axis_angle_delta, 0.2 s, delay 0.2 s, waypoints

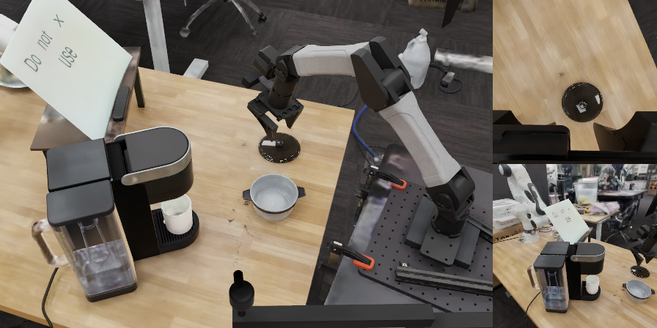R 478 -132 94, 26 -5 -96, -27 -96 -2, 73. Camera 79 785 1050, 33 -59 -74, -87 -48 0

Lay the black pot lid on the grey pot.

position: -0.1 -1.7 -0.6; rotation: -0.07 0.92 -0.39 3.8; gripper: 7.4
